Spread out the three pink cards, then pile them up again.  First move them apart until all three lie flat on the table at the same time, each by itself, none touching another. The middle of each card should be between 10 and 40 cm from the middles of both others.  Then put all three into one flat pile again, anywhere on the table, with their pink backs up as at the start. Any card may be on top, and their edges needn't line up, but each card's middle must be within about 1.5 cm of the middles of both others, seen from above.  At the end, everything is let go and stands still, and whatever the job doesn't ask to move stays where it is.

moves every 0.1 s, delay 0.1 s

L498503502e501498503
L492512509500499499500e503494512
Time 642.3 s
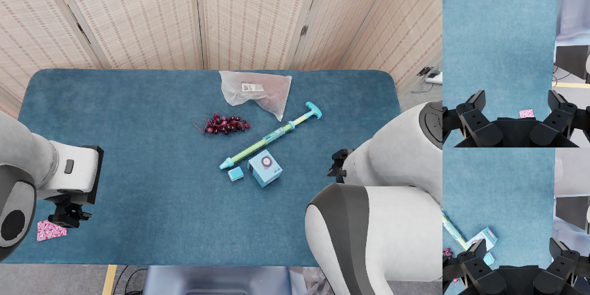C566 R560642283503600503496503400085e554560162 L433641287501600502497502400085e430559166

L481526518500499497500e505488527
L467545527499497496500e507481546
L451566531498496495500e507476566
L437584531497495494500e503475584
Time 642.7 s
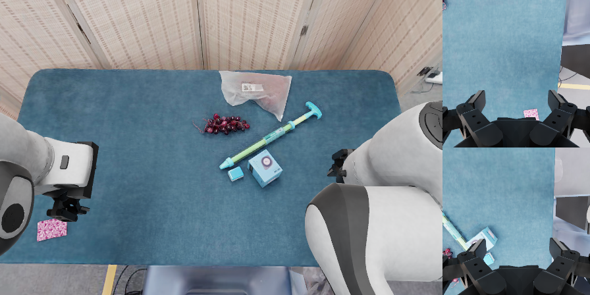C566 R560642283503600503496503400085e554560162 L426647292502600506500506400085e430557174

L426597524496494495500e497478597
L417604513496493496500e489484604
L413607499497492498500e480493605
L412606484497491499500e472502600
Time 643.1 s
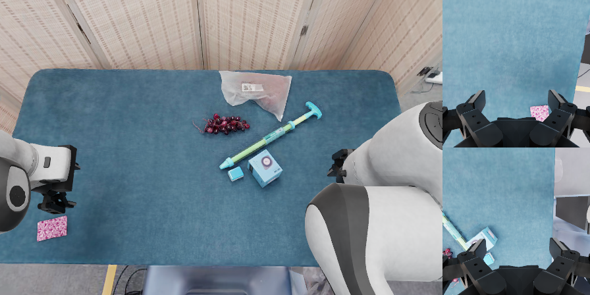C566 R560642283503600503496503400085e554560162 L402674298505600505508504400085e428552197

L416600469496491501500e467510592
L425591459496492502500e464516580
L437577455496494503500e466519566
L452561459496496503500e470518551
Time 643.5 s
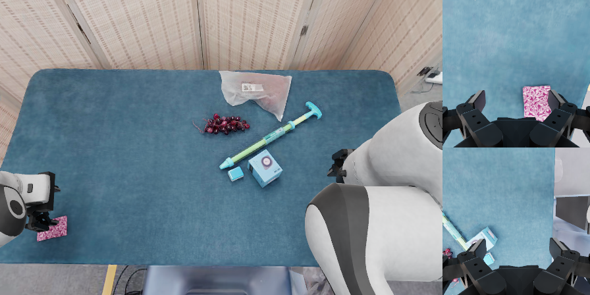C566 R560642283503600503496503400085e554560162 L377701287502600502517502402085e420554220

L470542469497498502500e478514534
L485524483e487509519
L495511493
L499504499
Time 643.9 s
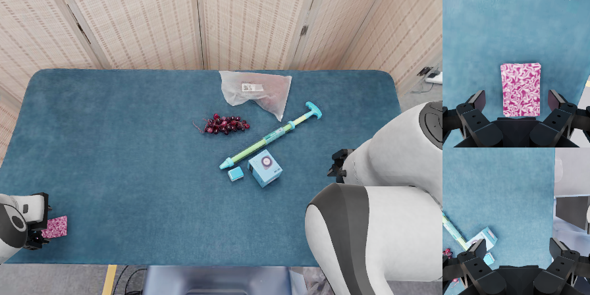C566 R560642283503600503496503400085e554560162 L370711280500600499520499402085e414557229

hold
L500502500
L500502500
L500502499
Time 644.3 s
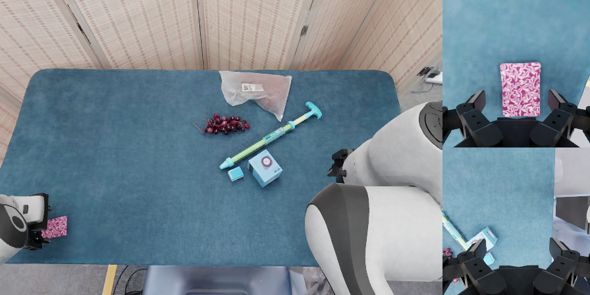C566 R560642283503600503496503400085e554560162 L370711280500600499519499402085e414558229

L500502499
L499502498
L499502498
L500502498
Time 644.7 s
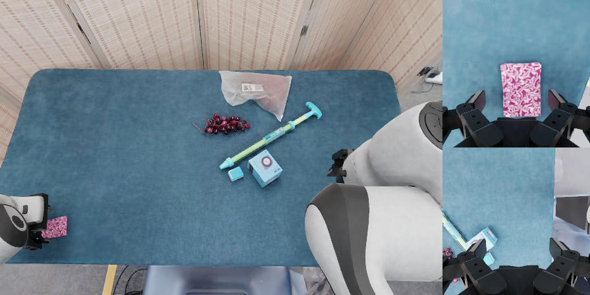C566 R560642283503600503496503400085e554560162 L370711280501600500519500402085e414558229

L500502499
L501502499
L501502500
hold
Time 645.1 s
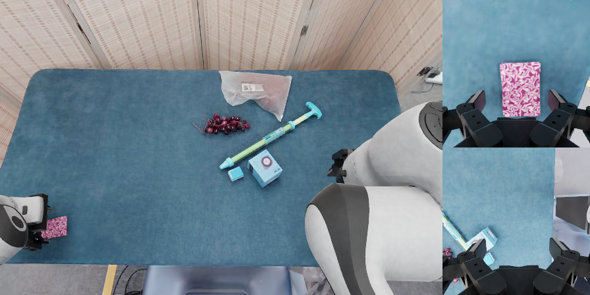C566 R560642283503600503496503400085e554560162 L370711280501600500519499402085e414558229

hold
hold
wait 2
L500504499500498500500
L499509497500496500500
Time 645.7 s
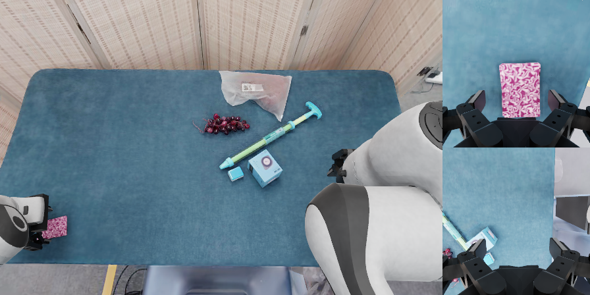C566 R560642283503600503496503400085e554560162 L370712280501600500519499402085e413558230

L500509497500496501500
L500511497
L500512498
L501511499
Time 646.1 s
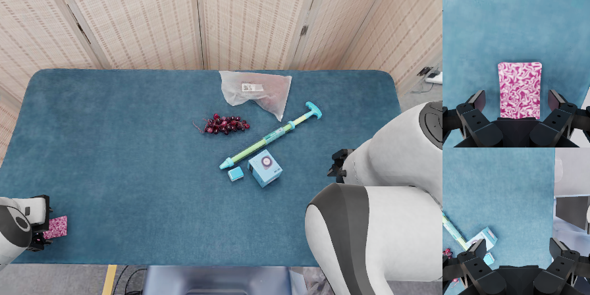C566 R560642283503600503496503400085e554560162 L369714279500600500522500402085e412559232

L501510499
L500510500
L499509500
L498508500
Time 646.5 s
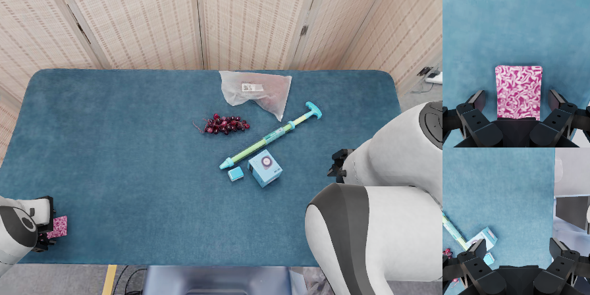C566 R560642283503600503496503400085e554560162 L370717279500600500523500403085e411560235

L498506501
L498505501
L498505501
L498505501
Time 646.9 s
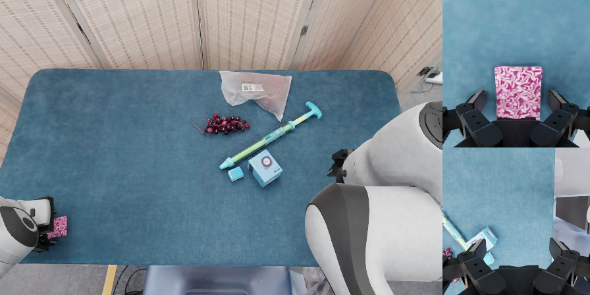C566 R560642283503600503496503400085e554560162 L370717279500600500523500403085e411561235

L498505501
L498505501
L498505501
L498505501
L498505501
L498505501
L498505501
L498505501
L498505501
L499496499
L501488498
L501488498
L501488498
L501489497
L502489497
L503490498
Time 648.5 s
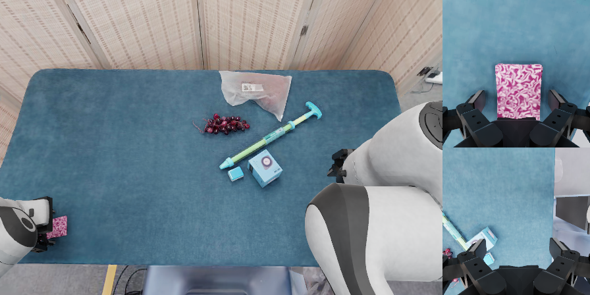C566 R560642283503600503496503400085e554560162 L369716279499600500522500403085e412560234

L504492499
L504495499
L503498498
L502501498
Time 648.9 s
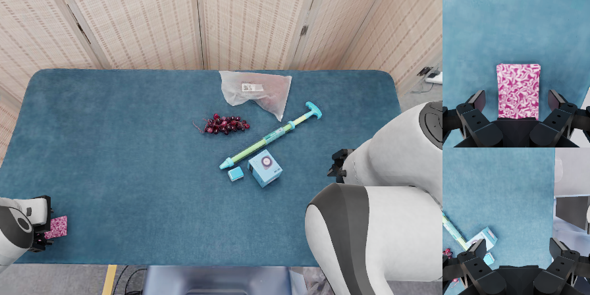C566 R560642283503600503496503400085e554560162 L370714279500600500523500403085e413559232

L500502498
L499502500
L498502501
L498502501
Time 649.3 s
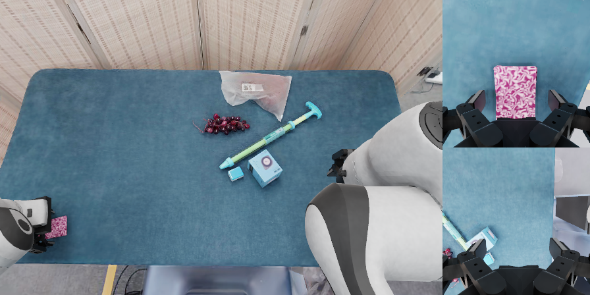C566 R560642283503600503496503400085e554560162 L371714278500600500523500403085e413559231

L498502501
L498502501
L498502501
L498502501
L498502501
L498502501
L498502501
L498502501
L498502501
L498502501
L498502501
L499502501
L499502501
L499501501
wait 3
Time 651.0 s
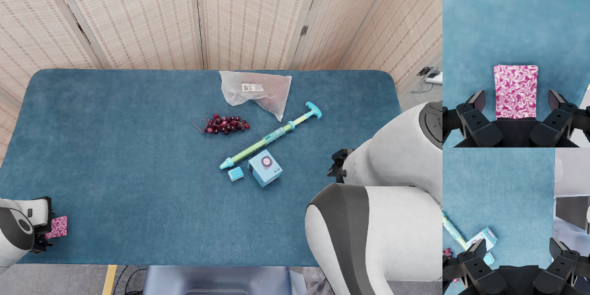C566 R560642283503600503496503400085e554560162 L370714278500600500523500403085e413559232

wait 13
L501499500
hold
hold
hold
hold
hold
L500498500
hold
hold
hold
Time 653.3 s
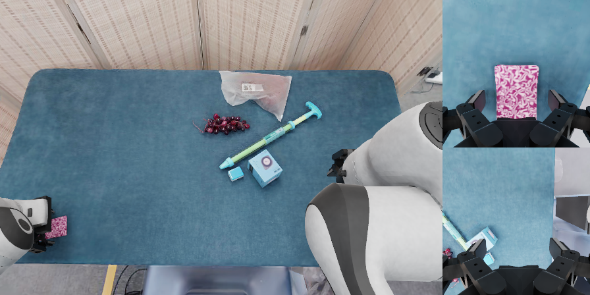C566 R560642283503600503496503400085e554560162 L370714278500600499523499403085e413559232

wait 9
L500499499500500500460
L500500499500500500460
L501501499500500500460
L501501499500500500476
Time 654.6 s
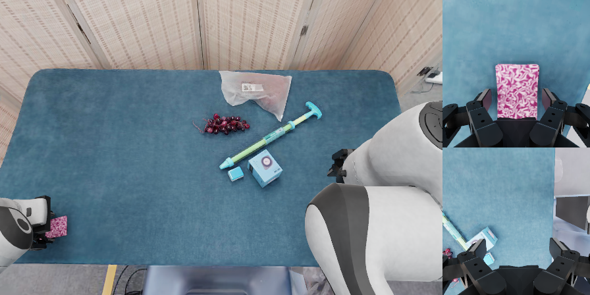C566 R560642283503600503496503400085e554560162 L370714278500600499523500403053e413559231

L501501499500500500492
L501503498500500499493
L501503499500500500493
L501502499
L501502499
L501502499
L501502499
L501502500
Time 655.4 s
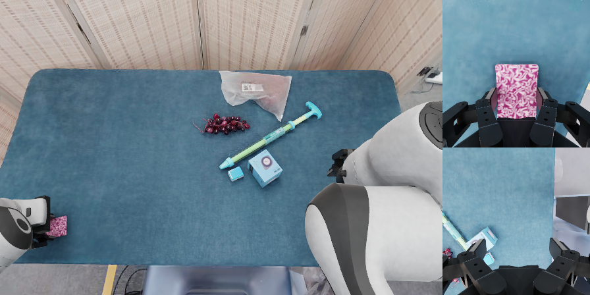C566 R560642283503600503496503400085e554560162 L370714278500600499523499403053e413559231

hold
hold
hold
hold
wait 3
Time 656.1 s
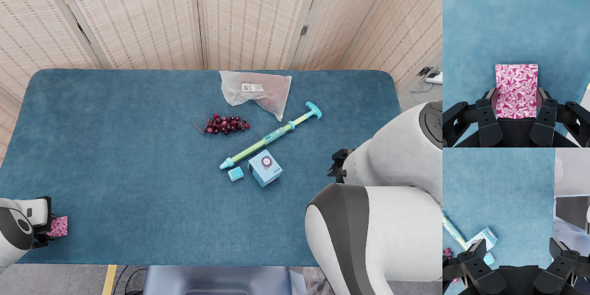C566 R560642283503600503496503400085e554560162 L370714278500600500523500403053e413559231

hold
L499493500500500499460
L499484500
L505478500
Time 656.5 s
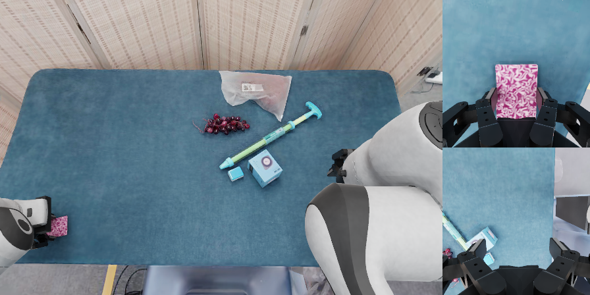C566 R560642283503600503496503400085e554560162 L370714278500600500523500403053e413558230

L511472500
L526473501
L540477500
L541483499
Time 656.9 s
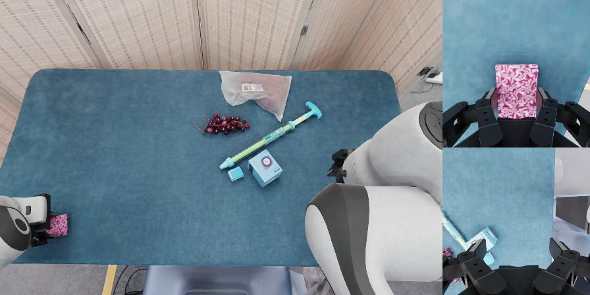C566 R560642283503600503496503400085e554560162 L374710280500600500523500403053e416557227

L547487498
L549489498
L541490499
L541491499
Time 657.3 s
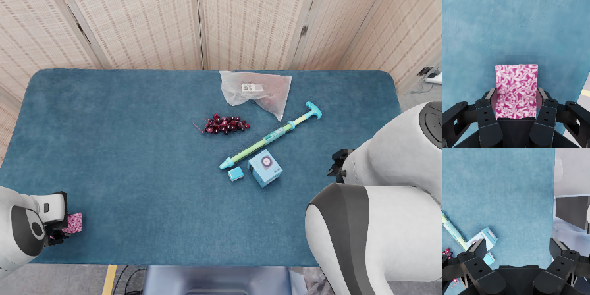C566 R560642283503600503496503400085e554560162 L387709280501600499523499403053e419555224

L537492500
L535493500
L529493500
L523496500
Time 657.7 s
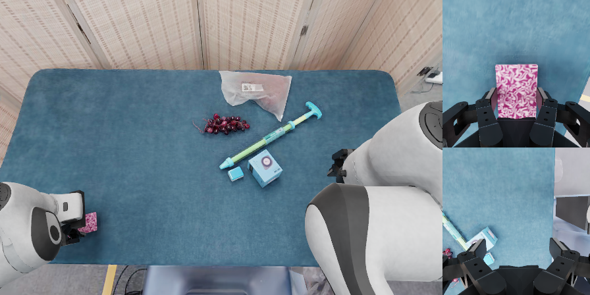C566 R560642283503600503496503400085e554560162 L397710280502600499523498403053e422554223

L518498500
L514499500
L511499500
L508501500
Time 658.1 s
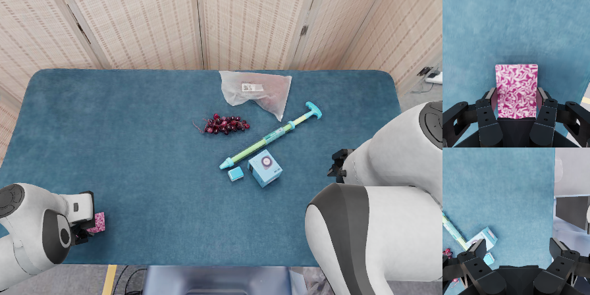C566 R560642283503600503496503400085e554560162 L401711280501600499523499403053e423554223

L505504501
L504506501
L504509501
L504510501
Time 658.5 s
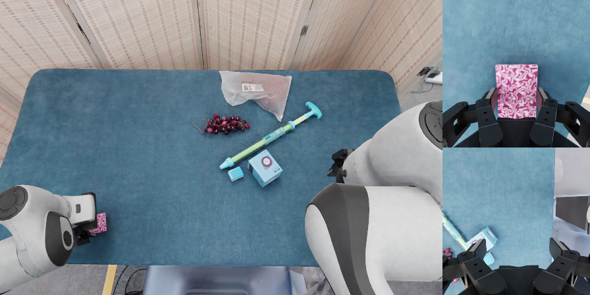C566 R560642283503600503496503400085e554560162 L402711280501600500522500402053e423555224

L503508502
L503506502
L502503503
L502502503
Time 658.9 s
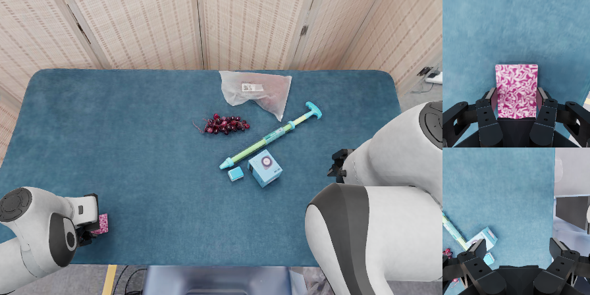C566 R560642283503600503496503400085e554560162 L402713279500600500522500403053e423555226

L502501504
L502501504
L502501504
L501501503
L499501503
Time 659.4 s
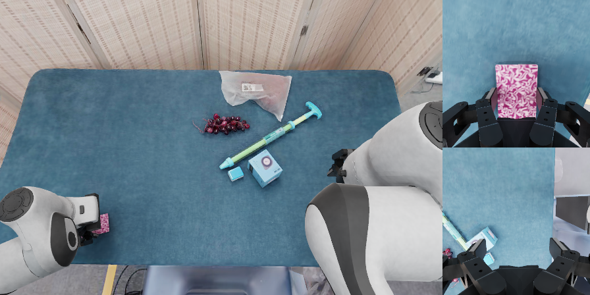C566 R560642283503600503496503400085e554560162 L403713280501600500522500403053e423555227

L498501502
L497500502
L497500501
hold
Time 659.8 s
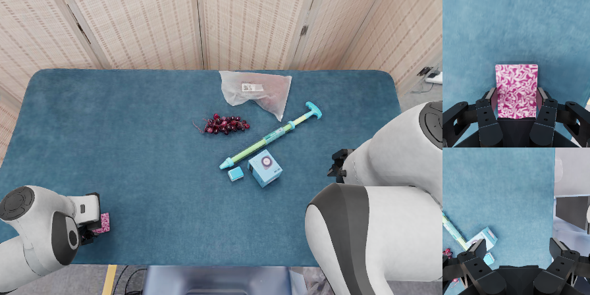C566 R560642283503600503496503400085e554560162 L403714280500600500523500403053e423555227

hold
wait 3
L501502499
L501505499
L501505499500500500514
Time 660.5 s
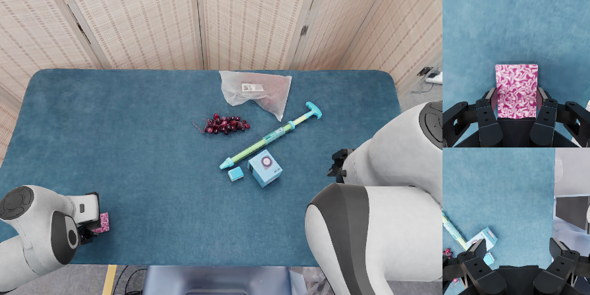C566 R560642283503600503496503400085e554560162 L402714280500600500523500403053e423556228

L500504500500500500514
L500501501500500500522
L500498502500500500518
L500489502501500500508
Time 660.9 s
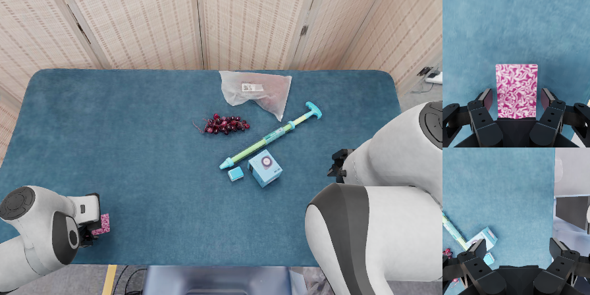C566 R560642283503600503496503400085e554560162 L402715280501600499523499403074e423556228

L501481501
L495476500
L490472499
L476475497
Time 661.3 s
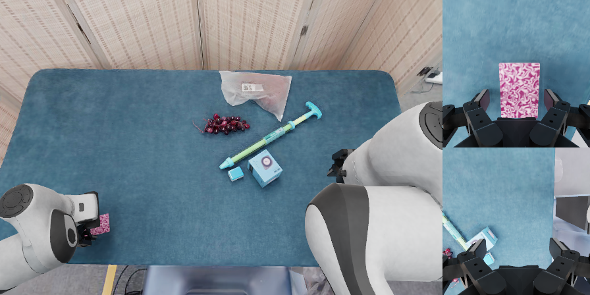C566 R560642283503600503496503400085e554560162 L401713281501600499523499403074e422555227

L464480495
L464485494
L458489492
L456491492
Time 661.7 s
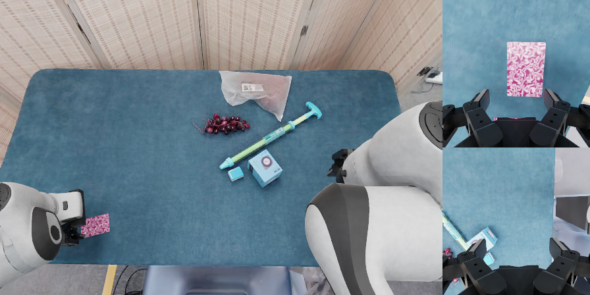C566 R560642283503600503496503400085e554560162 L392709281501600500525500403074e421554223

L461493494499503500500
L461496494
L464500495
L466503495
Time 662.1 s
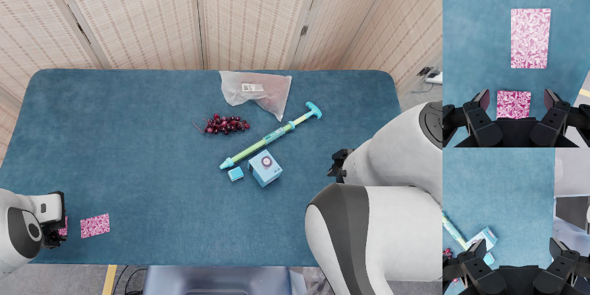C566 R560642283503600503496503400085e554560162 L380707280500600501524501403074e419555223

L471504496
L477507496
L482509497
L486509497
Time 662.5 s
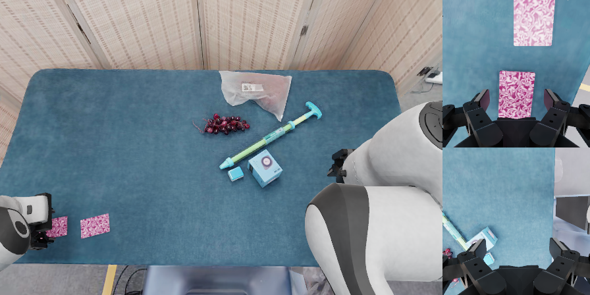C566 R560642283503600503496503400085e554560162 L373709279500600500524500403074e416556225

L489508498
L492508499
L495508499
L496509500
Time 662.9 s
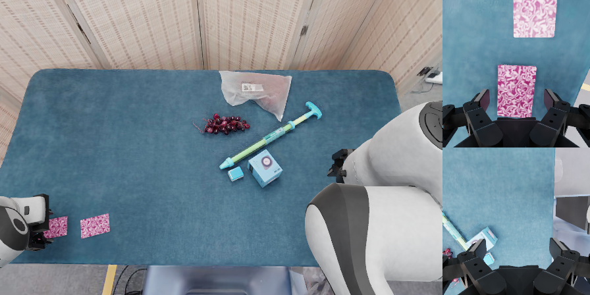C566 R560642283503600503496503400085e554560162 L371711278500600499524499403074e415557229

L497510500
L498508500
L498506500
L497503501
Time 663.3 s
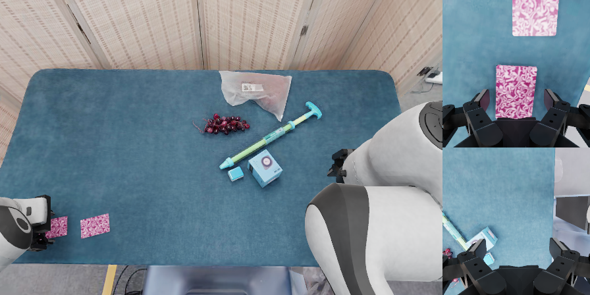C566 R560642283503600503496503400085e554560162 L371714278500600498524498403074e414558231

L497501501
L497500501
L497499501
L498499500
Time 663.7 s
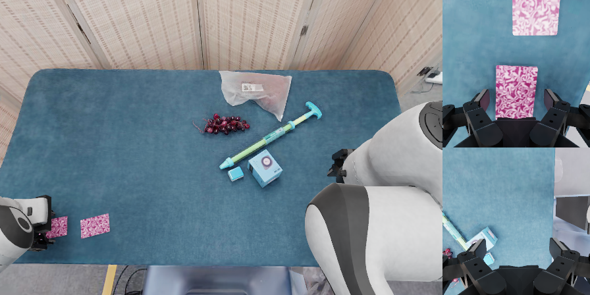C566 R560642283503600503496503400085e554560162 L371714278500600499523499403074e413559232

hold
hold
hold
hold
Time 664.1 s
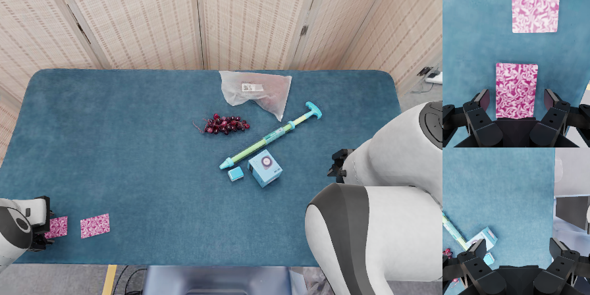C566 R560642283503600503496503400085e554560162 L370714278501600499523499403074e413559231

hold
L500501501500503500500
L500503501500505500500
L500503501500505500500
L500503500
